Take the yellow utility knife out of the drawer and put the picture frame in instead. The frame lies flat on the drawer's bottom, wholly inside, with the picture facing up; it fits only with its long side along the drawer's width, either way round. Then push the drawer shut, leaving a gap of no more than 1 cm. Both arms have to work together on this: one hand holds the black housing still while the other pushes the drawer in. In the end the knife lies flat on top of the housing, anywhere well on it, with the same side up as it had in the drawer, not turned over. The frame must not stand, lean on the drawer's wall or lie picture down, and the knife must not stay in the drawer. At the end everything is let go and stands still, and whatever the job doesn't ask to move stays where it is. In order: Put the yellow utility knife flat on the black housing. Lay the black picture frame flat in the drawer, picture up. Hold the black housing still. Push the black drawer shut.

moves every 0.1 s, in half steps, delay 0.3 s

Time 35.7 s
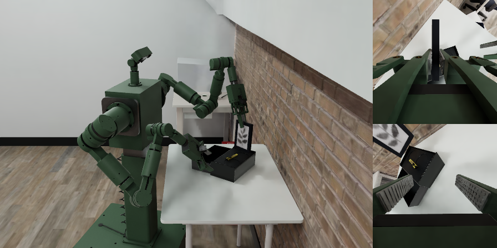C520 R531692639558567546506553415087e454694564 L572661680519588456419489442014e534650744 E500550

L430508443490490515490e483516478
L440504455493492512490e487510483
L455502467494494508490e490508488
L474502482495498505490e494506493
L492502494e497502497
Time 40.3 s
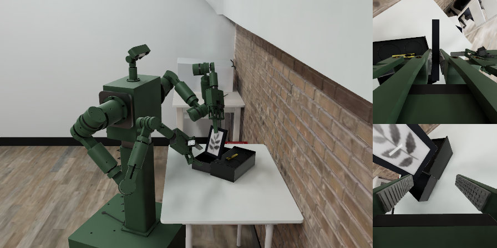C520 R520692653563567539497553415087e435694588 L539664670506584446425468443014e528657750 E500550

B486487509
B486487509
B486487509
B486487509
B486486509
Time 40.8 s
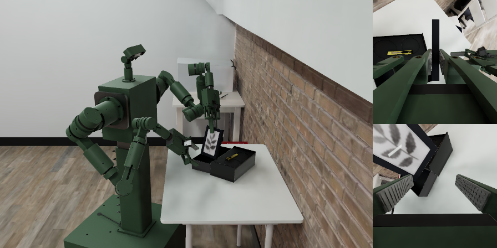C520 R515692653562567540498553415087e432694585 L534664670507584446426468441014e521657750 E500550

B486486509
B486486509
B486486509
B486487509
B486487509
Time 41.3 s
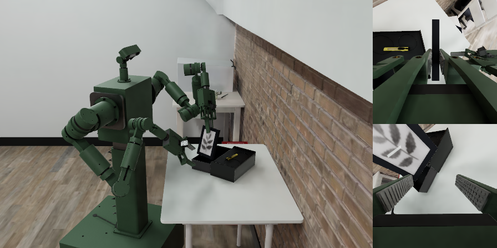C520 R510692653561567542500553415087e429694583 L529664670508584446427468439014e515657750 E500550

B487487509
B487487509
B487486509
B490490506
B493493504
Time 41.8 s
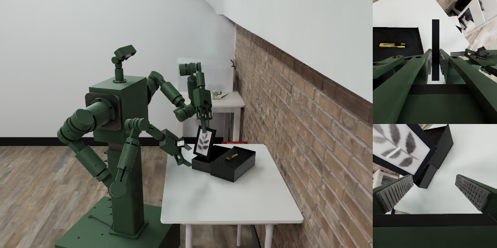C520 R506692652560567543502553415087e426694581 L524664670509584446428468438014e508657749 E500550

B496497503
hold
hold
hold
hold
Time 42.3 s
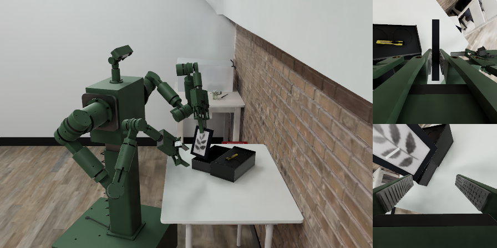C520 R503692652560567544503553415087e424694580 L521664670510584446429468437014e504657749 E500550

L504500505e500498500
L519498519502506499490e503496503
L532498536504512499490e506494506
L541498550504514499490e507494508
L543498558503518501490e507494510
L538498559501520502490e508494512
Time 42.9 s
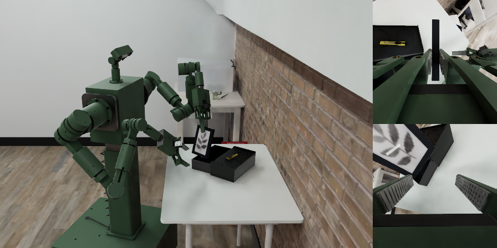C520 R503692652560567544503553415087e424694580 L524663673508584447427469439014e504657750 E500550

L531500557498520501490e507494510
L522500550496520501490e505496509
L514500538498516501490e504494507
L507500521498510501490e504496505
L502500508e501498502
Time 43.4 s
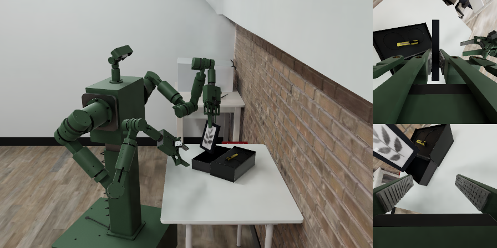C520 R503692652560567544503553415087e424694580 L534663689498585447417469454014e506655752 E500550

hold
hold
hold
hold
L499510498
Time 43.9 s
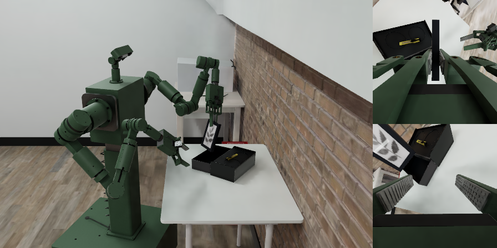C520 R503692652560567544503553415087e424694580 L535664693494584446414468459014e506655753 E500550

L499520496
L496526495
L496528495
L496528495
L496522495
L497522497500498500490
L497526499
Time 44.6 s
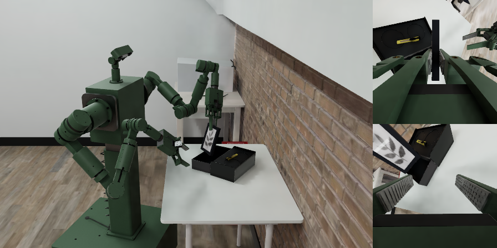C520 R503692652560567544503553415087e424694580 L534669692494584446414468459014e505660753 E500550

L497528497
L495528497500496500490
L496528499498492501490
L496522499499494503490
L491518499499486504490
